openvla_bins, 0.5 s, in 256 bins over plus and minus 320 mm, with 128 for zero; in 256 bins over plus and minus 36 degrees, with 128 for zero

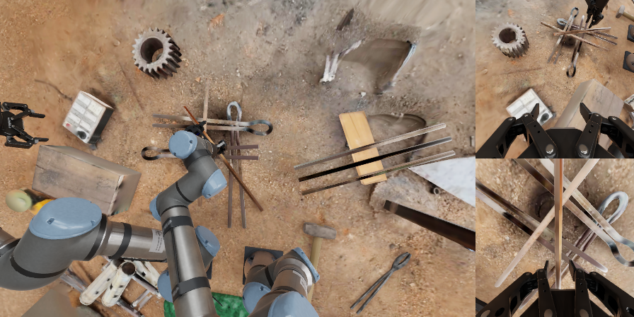R -82 -11 882, 22 9 97, 80 -59 -12, 46. L -673 -107 766, 49 1 87, 28 95 -17, 87. Camera 956, -16 0 -99

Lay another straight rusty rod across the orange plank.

130 129 137 128 128 128 135 128 128 128 128 128 128 254
